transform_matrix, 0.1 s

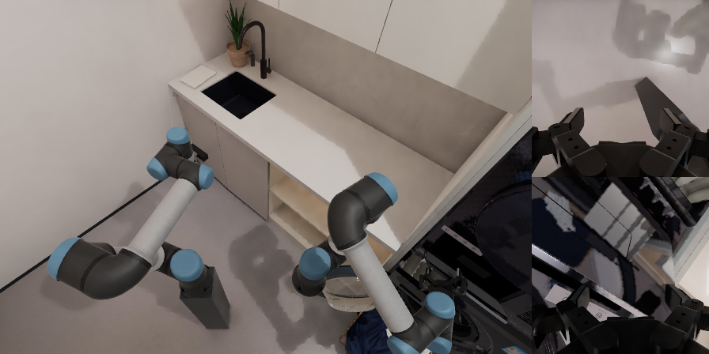R -55 -710 1034, 84 -49 -21, 29 75 -59, 85. L 326 255 1067, -2 2 -100, -66 -75 0, 85. Camera -414 -53 2114, 59 -1 -81, -1 -100 0
right matrix: -0.451 0.289 0.845 -0.055 -0.438 0.753 -0.491 -0.710 -0.778 -0.592 -0.213 1.034; gripper: 0.085
left matrix: 0.750 -0.661 -0.016 0.326 -0.660 -0.751 0.019 0.255 -0.025 -0.004 -1.000 1.067; gripper: 0.085

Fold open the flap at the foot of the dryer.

right matrix: -0.453 0.311 0.836 -0.063 -0.431 0.744 -0.511 -0.702 -0.780 -0.592 -0.203 1.025
